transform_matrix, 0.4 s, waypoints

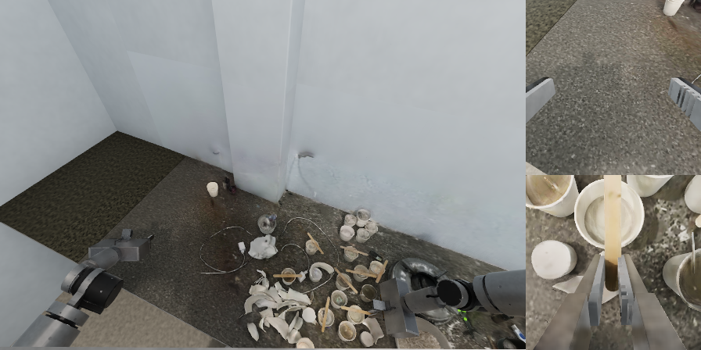R 297 -371 78, 7 34 -94, 98 -20 0, 9. L 501 445 216, 74 4 -67, 3 -100 -2, 77. Base. Camera 81 -1 956, 71 0 -71, 0 -100 0
right matrix: 0.186 0.980 0.072 0.297 0.918 -0.199 0.342 -0.371 0.349 0.002 -0.937 0.078; gripper: 0.009
left matrix: 0.668 0.030 0.743 0.501 0.005 -0.999 0.036 0.445 0.744 -0.020 -0.668 0.216; gripper: 0.077
base: 0.000 0.000 0.000

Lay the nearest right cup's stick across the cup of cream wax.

right matrix: 0.190 0.979 0.077 0.296 0.918 -0.205 0.338 -0.373 0.347 0.006 -0.938 0.058; gripper: 0.000
left matrix: 0.668 0.029 0.744 0.500 0.003 -0.999 0.036 0.445 0.744 -0.022 -0.668 0.216
